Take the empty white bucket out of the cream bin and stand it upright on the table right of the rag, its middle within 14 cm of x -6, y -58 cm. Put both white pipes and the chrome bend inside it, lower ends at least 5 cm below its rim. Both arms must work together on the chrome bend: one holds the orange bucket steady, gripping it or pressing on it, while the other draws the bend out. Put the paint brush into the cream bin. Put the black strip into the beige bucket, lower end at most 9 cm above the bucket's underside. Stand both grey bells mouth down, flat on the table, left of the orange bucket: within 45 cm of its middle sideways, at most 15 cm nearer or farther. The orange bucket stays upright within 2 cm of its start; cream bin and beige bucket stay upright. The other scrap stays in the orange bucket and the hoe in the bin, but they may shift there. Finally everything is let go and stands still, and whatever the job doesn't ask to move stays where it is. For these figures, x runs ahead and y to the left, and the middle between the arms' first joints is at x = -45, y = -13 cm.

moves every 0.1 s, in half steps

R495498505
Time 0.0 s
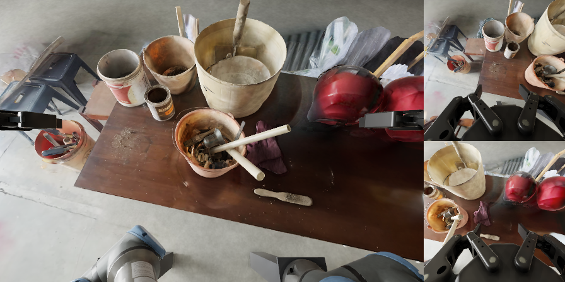C564 R588596302500589546600501498087 L403598304501590544600499500087

R484494524498500502500
R464488551495500505500
R443484583493500509500
R422484606490500511500
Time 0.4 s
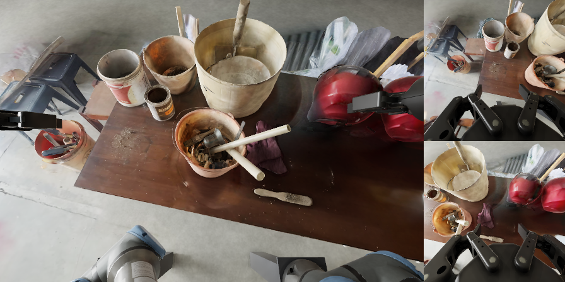C564 R582594312497590543600505497087 L403598304501590544600499500087

R404490629488500510500
R387502647488500512500
R373518661486500514500
R360536668484500514500
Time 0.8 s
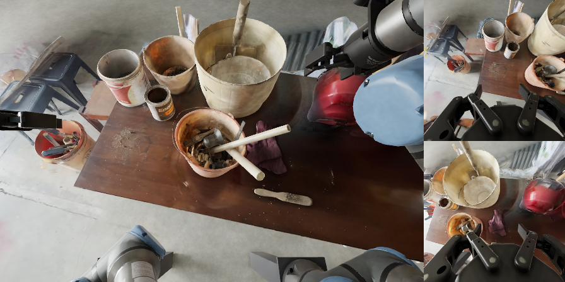C564 R561595339490593536599512496087 L403598304501590544600499500087

R352556670482500514500
R344578667482500514500
R343596661482502514500
R345612647482502512500
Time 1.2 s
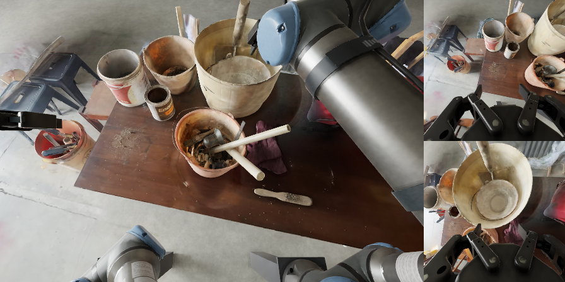C564 R533610369482595525598520494087 L403598304501590544600499500087

R356620628484502510500
R367624608484502510500
R384616588487502508500
R403602569489502506500
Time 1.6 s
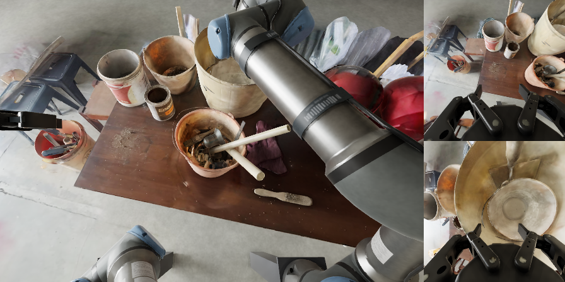C564 R510631388477596516596525490087 L403598304501590544600499500087

R428580548492500503500
R455552528493500503500
R480524511
R494506501
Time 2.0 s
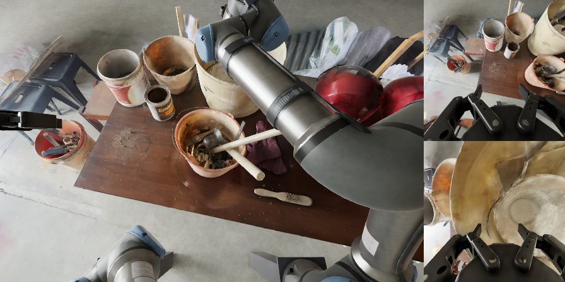C564 R503640393475596513596526489087 L403598304501590544600499500087

hold
hold
hold
R496510501498498502460
R493522503496494501460
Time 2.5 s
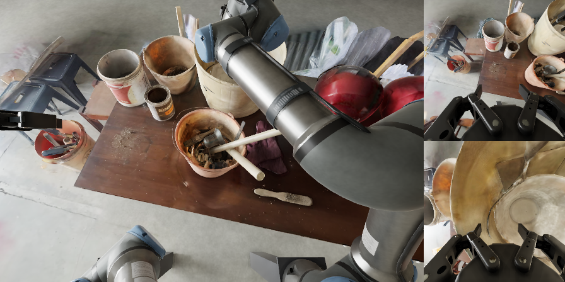C564 R502640393475596512596526490087 L403598304501590544600499500087

R491530505493492503460
R493530503493492503461
R493530503493494503476
R496532501493492503486
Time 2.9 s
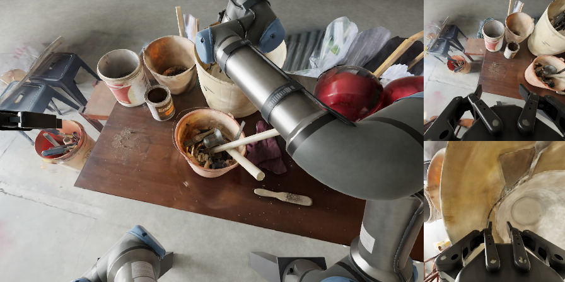C564 R501646393473596507596528493037 L403598304501590544600499500087

R495532503493494503500
R493530503495494503500
R492530503
R492530501
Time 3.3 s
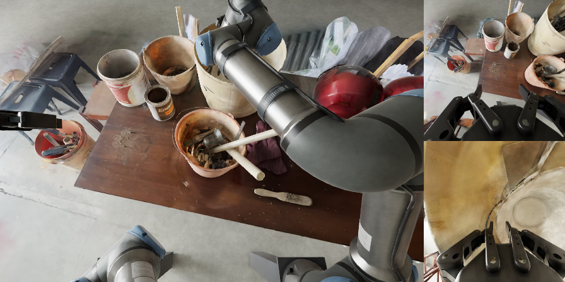C564 R499651394471596504596529496033 L403598304501590544600499500087

R492532501
R490532501
R490534501
R492534499
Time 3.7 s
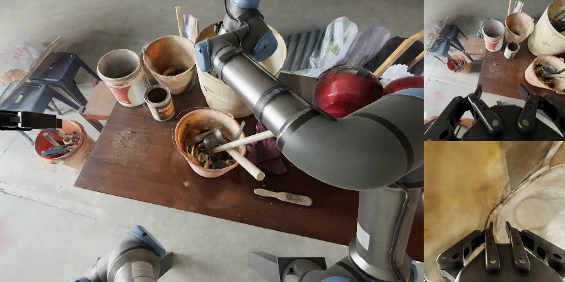C564 R498657394471596504595529496033 L403598304501590544600499500087

R492534499
R492532501
R492524499
R494516499
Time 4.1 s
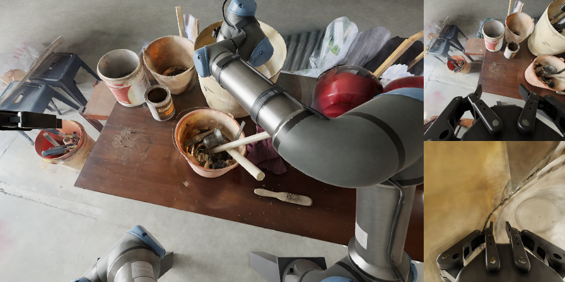C564 R497661394471596504595529496033 L403598304501590544600499500087

R498508498498500500467
R500506500498500500467
R500502500498500500467
R500502500500500500476
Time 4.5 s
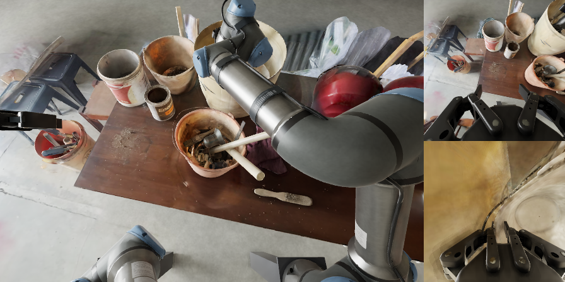C564 R496662394471596503596529496024 L403598304501590544600499500087

R500502500500500500476
R500502500500500500476
hold
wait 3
R500490500497500495490
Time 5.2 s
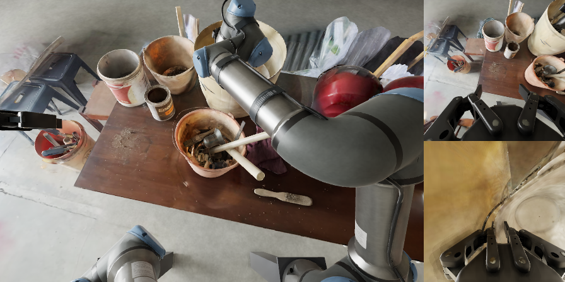C564 R496662394471596503596529496024 L403598304501590544600499500087

R502478500495498493490
R502468502495498491490
R500466502497498493478
R500466502497500492480
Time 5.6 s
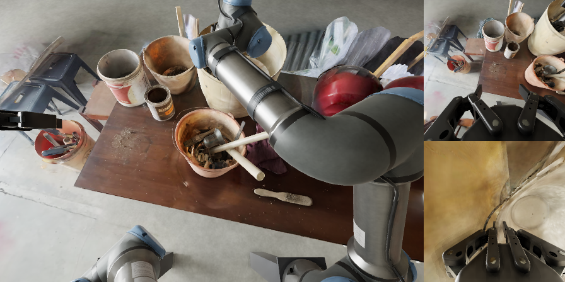C564 R497657394476597499597524495017 L403598304501590544600499500087

R500466502495500491482
R499466504494498489483
R499466504492498487485
R501466504492498485487
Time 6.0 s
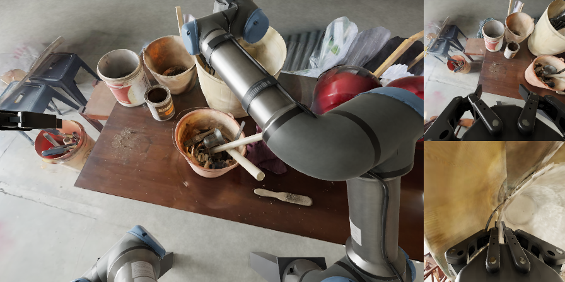C564 R498651395484598495599516495010 L403598304501590544600499500087

R501464504492498483489
R501466504492498483492
R501466504490498482493
R503466505490498482494
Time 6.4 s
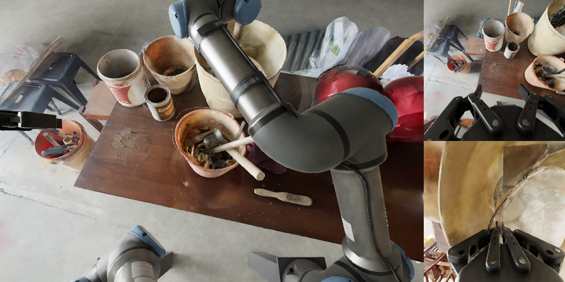C564 R498646395495599488600505496006 L403598304501590544600499500087

R503464505490496482494
R500476502496498489494
R500488502
hold
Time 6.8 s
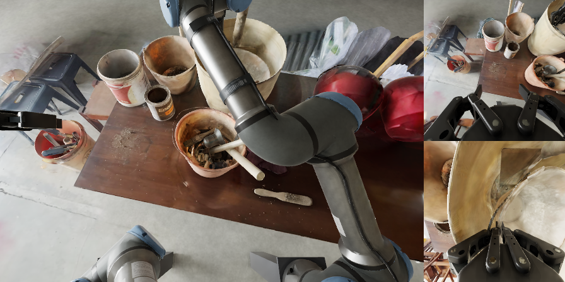C564 R498643396501599485600498496006 L403598304501590544600499500087

R500490502
R500494500
R500494500
R500494500
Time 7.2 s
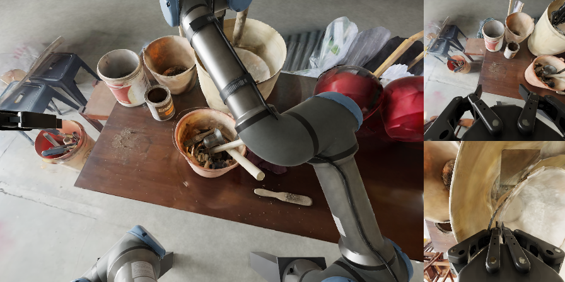C564 R498642396501599485600498496006 L403598304501590544600499500087

R500494500
hold
hold
hold
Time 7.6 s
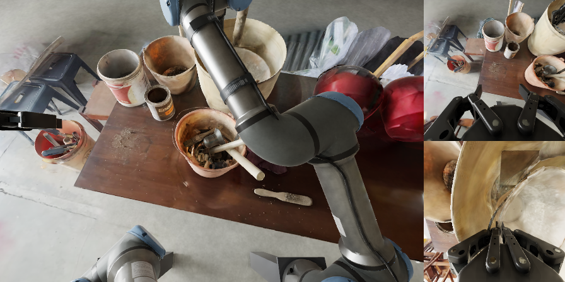C564 R498642396501599485600499496006 L403598304501590544600499500087

hold
R497464493504502501494
R494370473516506500494
R495252439532510501494
R497302449526508502494
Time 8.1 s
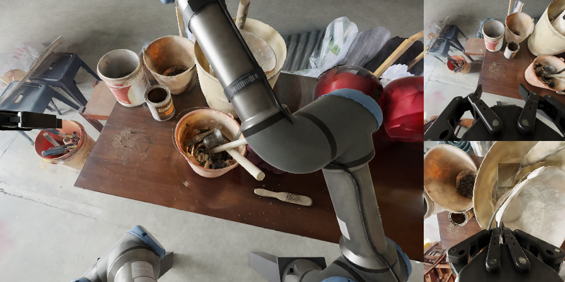C564 R498615390500600497600500492006 L403598304501590544600499500087

R511276427530512504494
R526258405533516507494
R525284413532512505494
R530330421525510506494
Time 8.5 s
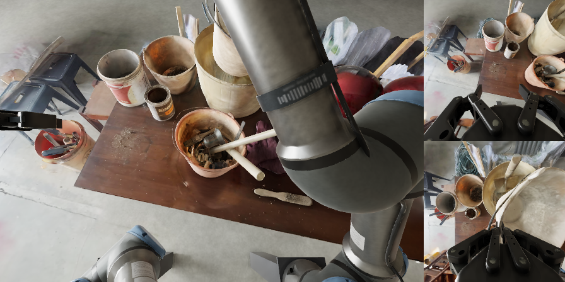C564 R501578376497599516599505485006 L403598304501590544600499500087

R522394447516508504494
R519408452513506506494
R506480489
R498504502
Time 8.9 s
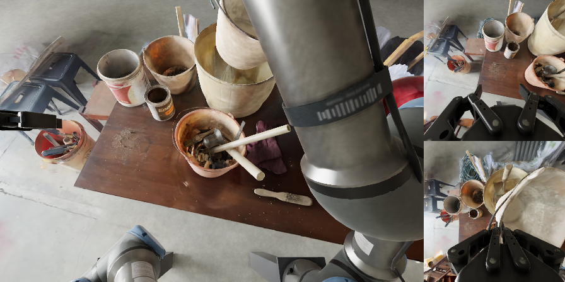C564 R504565369496597523598508483006 L403598304501590544600499500087

hold
hold
hold
hold
R525514506496510497494
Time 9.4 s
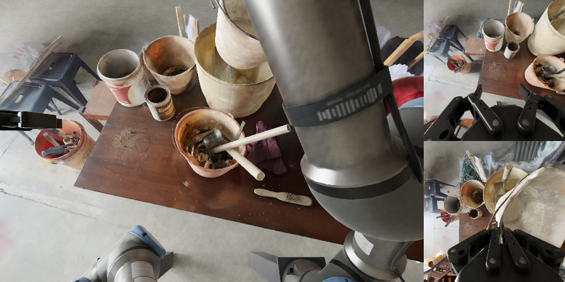C564 R504565369496597523598508483005 L403598304501590544600499500087

R591542513488532496494
R678578516479562495494
R742602503473584494494
R758608479471592492494
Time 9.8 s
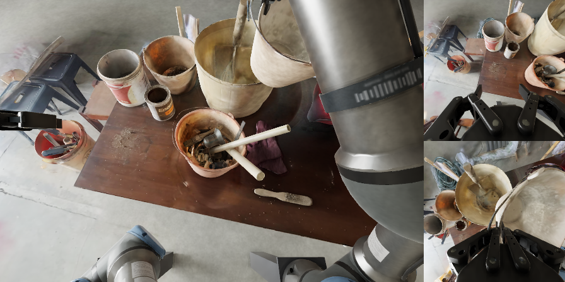C564 R536579371506599509584500446005 L403598304501590544600499500087

R728598461475582492494
R655566462482556495494
R570528478492526499494
R517504494498506500494
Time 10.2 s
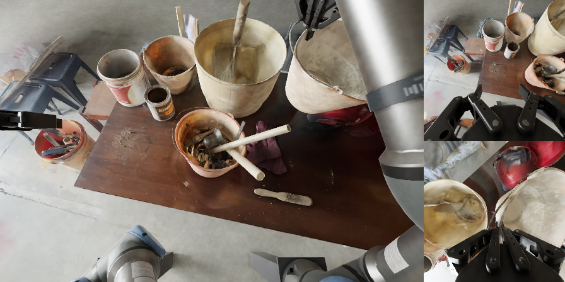C564 R561591365509599496563491423005 L403598304501590544600499500087

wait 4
R506508501500504500494
R524536500498512500494
R551578497494522499494
R578618489490534499494
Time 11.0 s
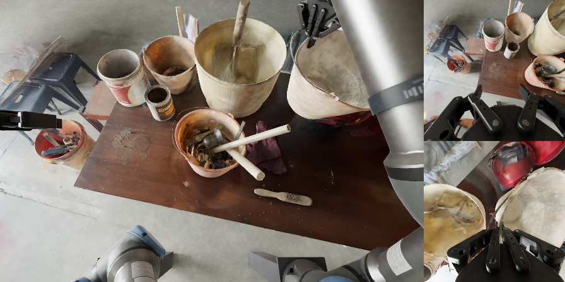C564 R567600365509599493555489418005 L403598304501590544600499500087

R596646478486542498494
R609666459484548498494
R614676440484550498494
R613676421484550498494
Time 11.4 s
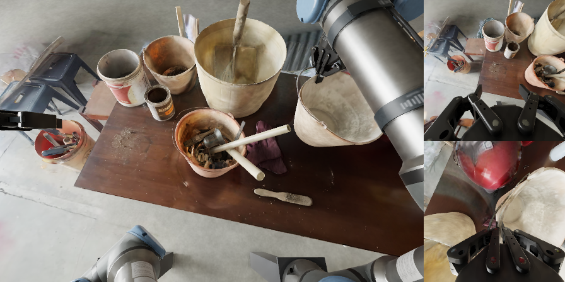C564 R584626359508598482533481407005 L403598304501590544600499500087

R602664410486546498494
R586640409488540498494
R564608420490532499494
R540566447492522499494
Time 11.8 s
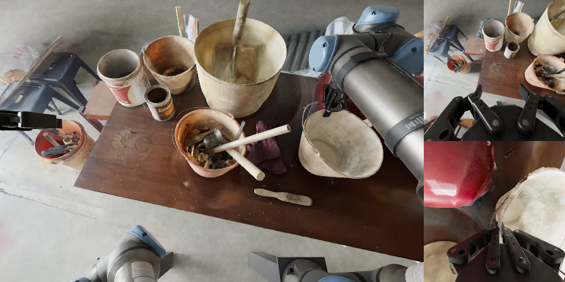C564 R601654342503596472506472404005 L403598304501590544600499500087

R516528474496510499494
R503506492
hold
hold
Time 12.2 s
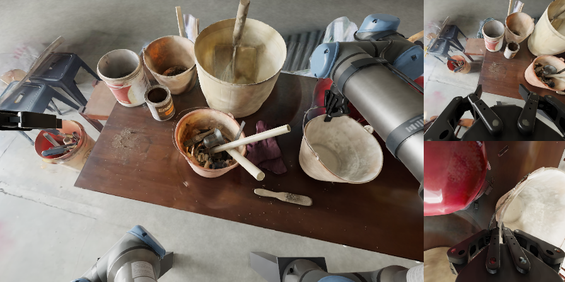C564 R602656340502596472503471404006 L403598304501590544600499500087

hold
R500508500
R500516500
R500522500
R500526498
R500526500
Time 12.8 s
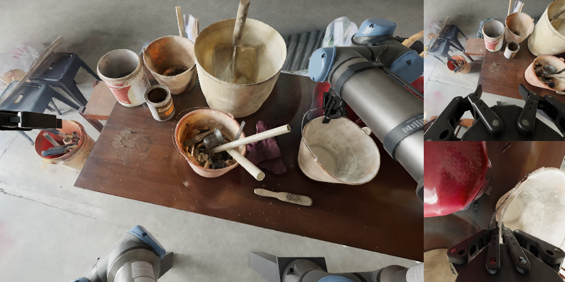C564 R602659340502596472503472404006 L403598304501590544600499500087

R500526500
R500522500
R500518498
R500510500500500500521
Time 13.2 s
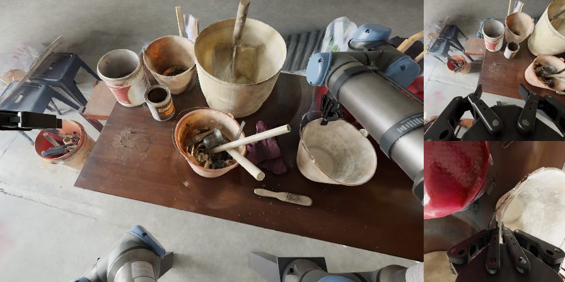C564 R602662340502596472503472404006 L403598304501590544600499500087

R500506500500500500521
R500504500500500500521
R500504500500500500512
hold
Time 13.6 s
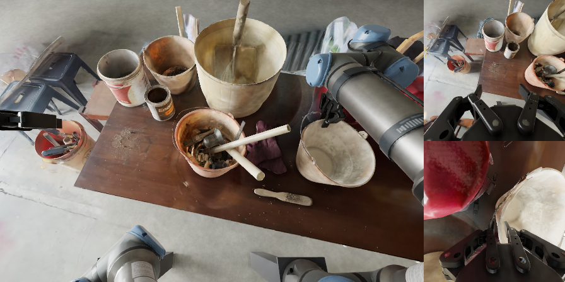C564 R602663340502596472503472404027 L403598304501590544600499500087

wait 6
R500488502
R499478506
R499468510
R498466512
R499464510
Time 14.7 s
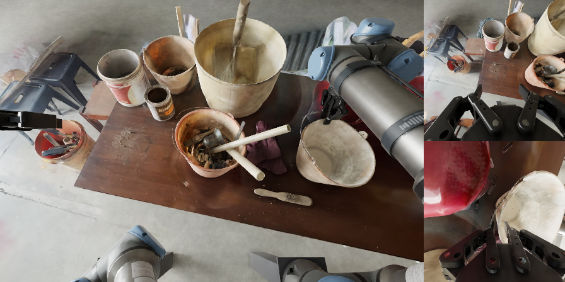C564 R602658342502596472503472404027 L403598304501590544600499500087

R499464510
R499464510
R499464510
R499476508
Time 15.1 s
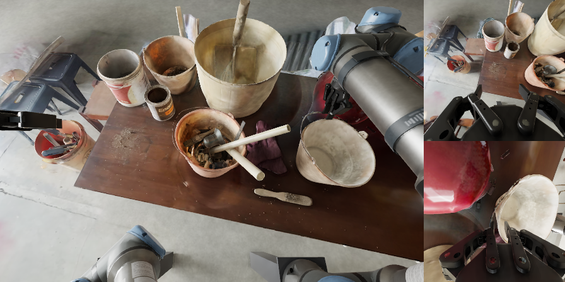C564 R602653343502596472503472404027 L403598304501590544600499500087

R499488504
R500496502
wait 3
L526502532500516498500
L582512591503548494500
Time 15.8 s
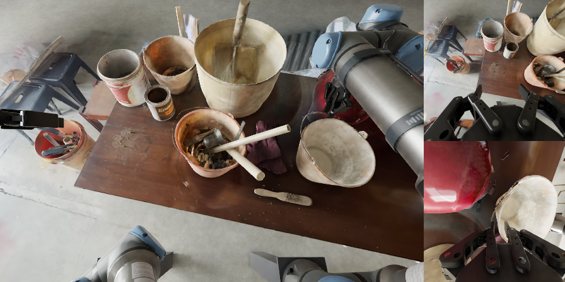C564 R602652344502596472503472404027 L405598307504590544600498494087

L609516613503560492500
L576514572503540494500
L523502522500512498500
hold
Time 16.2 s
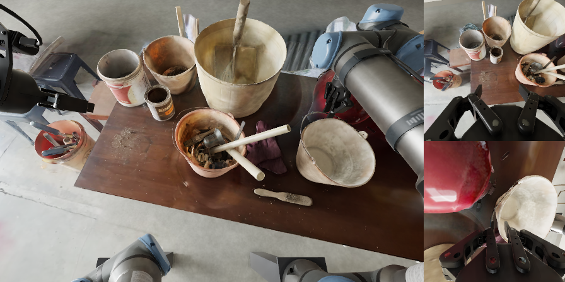C564 R602652344502596472503472404027 L417600319517589543596495472087

hold
hold
L515514510500506500500
L555552540501524496500
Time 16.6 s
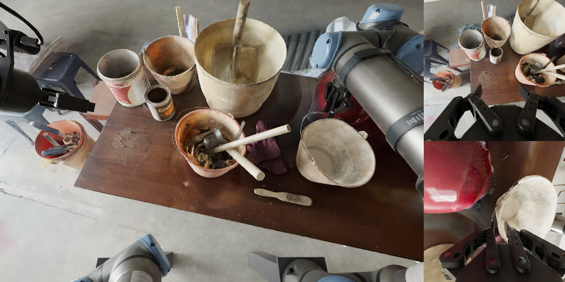C564 R602652344502596472503472404027 L419602320518589543595495470087

L617606570503548492500
L684656580502568488500
L738688557502580486500
L666628526501554490500
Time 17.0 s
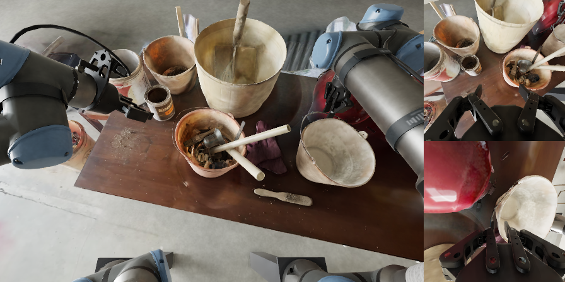C564 R602652344502596472503472404027 L446625332537587534578491439087

L675626493501552490500
L683628466501552490500
L663616465499546492500
L620586457501536492500
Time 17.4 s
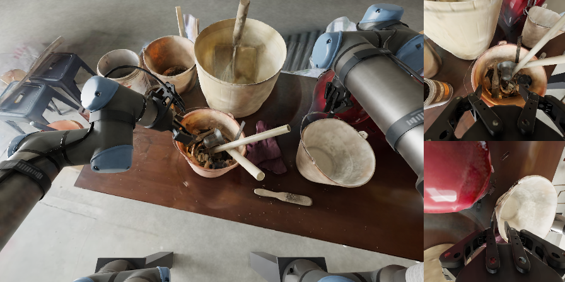C564 R602652344502596472503472404027 L480649328552583519552487416087

L578556465501524496500
L565546469501520496500
L515510492
hold
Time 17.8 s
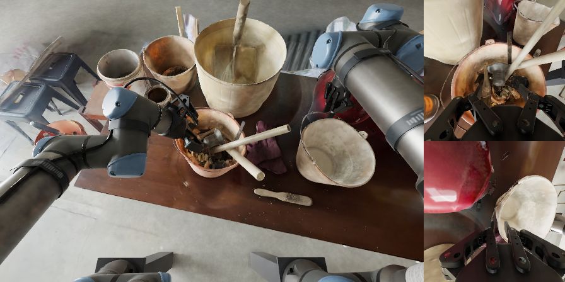C564 R602652344502596472503472404027 L489655323555582514544486411087

hold
hold
L506510501497500504472
L512520504495500505472
L516528504495502507474
